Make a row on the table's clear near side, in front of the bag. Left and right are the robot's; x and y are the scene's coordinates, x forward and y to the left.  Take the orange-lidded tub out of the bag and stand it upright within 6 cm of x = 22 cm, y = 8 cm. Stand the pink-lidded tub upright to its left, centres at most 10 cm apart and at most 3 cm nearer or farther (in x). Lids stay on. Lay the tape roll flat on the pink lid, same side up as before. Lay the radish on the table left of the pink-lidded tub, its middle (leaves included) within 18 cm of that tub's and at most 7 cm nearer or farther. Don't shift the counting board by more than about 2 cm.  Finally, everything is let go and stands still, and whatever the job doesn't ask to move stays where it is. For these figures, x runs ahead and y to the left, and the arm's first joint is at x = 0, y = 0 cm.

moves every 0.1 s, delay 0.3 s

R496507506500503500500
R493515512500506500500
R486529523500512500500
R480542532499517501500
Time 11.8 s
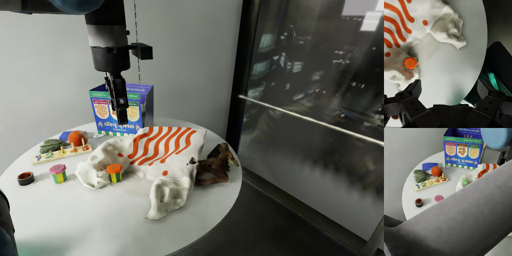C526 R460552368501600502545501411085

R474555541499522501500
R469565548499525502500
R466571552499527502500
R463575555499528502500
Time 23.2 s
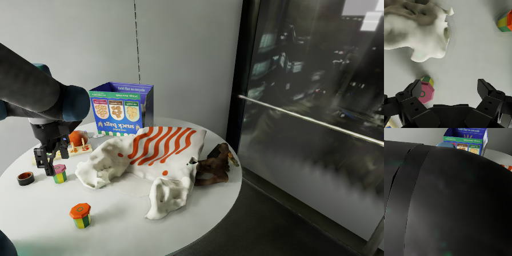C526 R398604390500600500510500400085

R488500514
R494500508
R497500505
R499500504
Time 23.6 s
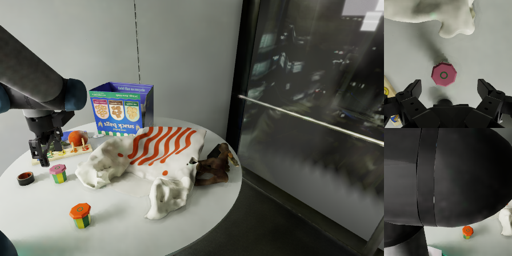C526 R390604397500600501511501401085

R500500503
hold
hold
hold
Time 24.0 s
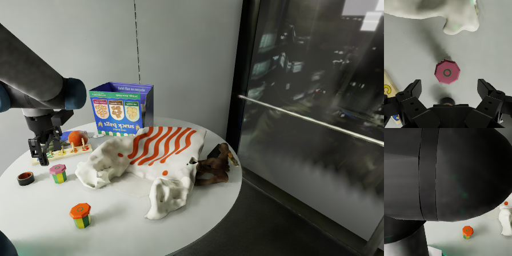C526 R389604399500600501511501401085

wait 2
R501508500499509500500
R502516500499517500500
R503526500499522500500
R503534500499525500500
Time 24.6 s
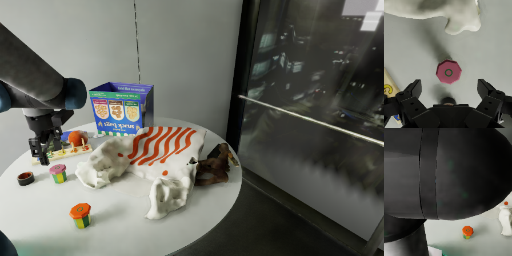C526 R389604399500600501511501401085

R503536499499519500500
R502537499499513500500
R501535498499507500500
R501534498499504500500
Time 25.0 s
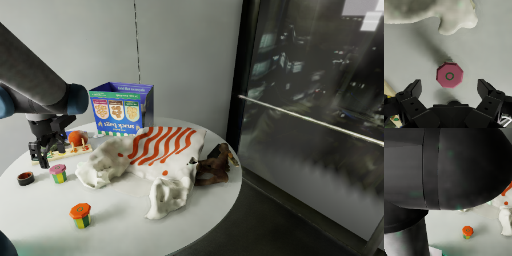C526 R389610400500600501493501400085

R501526497
R500518497
R500511497499500500460
R500506497500500500460
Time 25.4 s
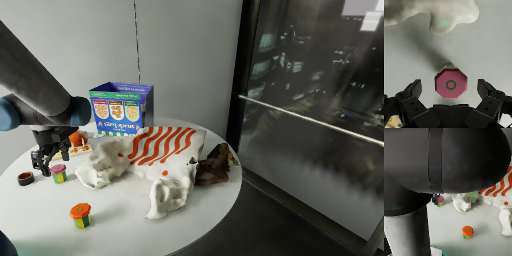C526 R390618400500600501487501401085

R500504497500500500460
R500502497
R500502498499500500460
R500501498499500500460
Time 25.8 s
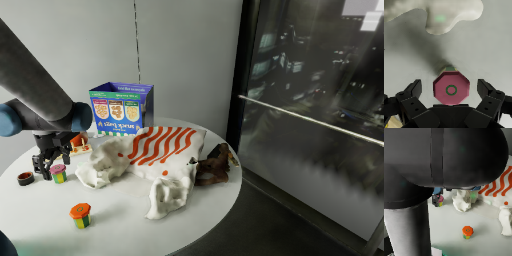C526 R390620400500600501487501401069

R500501499499500500460
R500500499500500500460
R500500500500500500460
R500499500500500500460
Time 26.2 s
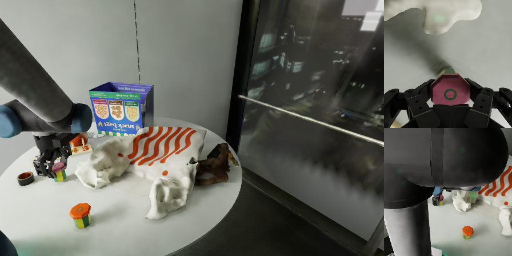C526 R390621399500600500487500401043

R500499501500500500460
hold
hold
hold
